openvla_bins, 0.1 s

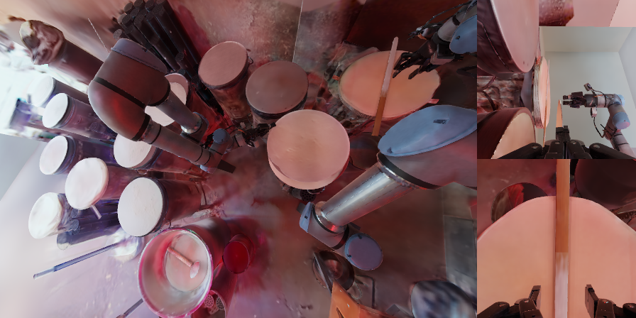R 737 -376 598, 24 19 95, -92 -28 29, 53. L 190 -184 729, 91 -38 -14, -23 -21 -95, 1. Camera 1595, -24 -20 -95

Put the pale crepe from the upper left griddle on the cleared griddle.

128 128 128 128 128 128 152 132 131 141 128 128 128 1
